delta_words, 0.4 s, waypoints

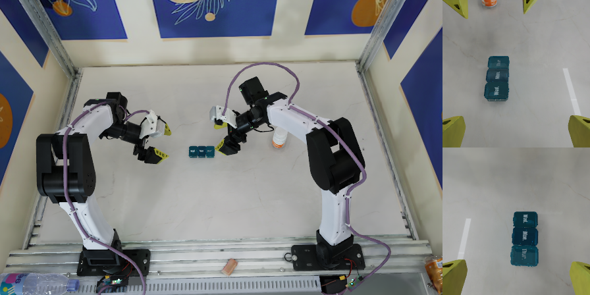R -24 842 526, -77 64 -7, -4 6 100, 79. L -180 833 496, 82 57 -2, -1 -2 -100, 78. Camera 956, -1 86 50, 100 2 0

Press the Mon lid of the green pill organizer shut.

R left 3 up 5 away 3 tipaway 1 ccw 1 tipleft 1 open 1 L up 2 tipaway 0 open 1
